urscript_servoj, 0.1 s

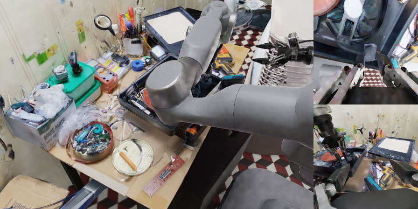R joints -141 60 55 126 33 26 -7, 272 -329 222, 96 20 -22, 21 -98 4, 88. L joints -8 -90 55 -83 -156 -5 -82, 395 -181 135, 4 -17 -99, 28 -95 17, 24. Camera 133 566 833, 37 -55 -74, -83 -56 0
servoj([-2.4563, 1.0451, 0.9558, 2.2070, 0.5817, 0.4585, -0.1214]) # right
rq_move(0) # right
servoj([-0.1364, -1.5644, 0.9682, -1.4530, -2.7174, -0.0908, -1.4361]) # left
rq_move(184) # left

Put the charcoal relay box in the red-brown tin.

servoj([-0.1691, -1.5628, 0.9375, -1.4754, -2.7398, -0.0984, -1.4693]) # left
rq_move(255) # left
